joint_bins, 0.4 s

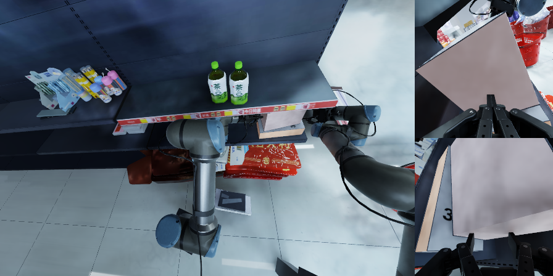R joints -83 -151 -63 -21 136 -103, 873 -140 681, 31 78 -55, 67 23 71, 61. L joints -78 -141 -95 8 30 71, 771 97 689, 49 -80 -35, -85 -33 -41, 0. Camera 121 39 1493, 42 35 -84, 38 -90 -19

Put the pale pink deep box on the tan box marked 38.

128 127 129 129 128 128 175 128 126 129 129 128 128 0
